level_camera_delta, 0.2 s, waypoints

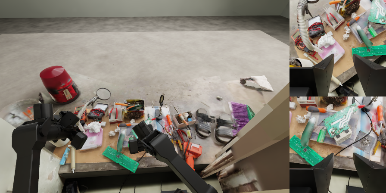R 16 647 297, -10 87 48, 98 0 19, 35. L -315 558 314, 19 83 53, 85 14 -52, 33. Camera 858, 0 72 70, 100 0 0

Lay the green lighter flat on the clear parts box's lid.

done
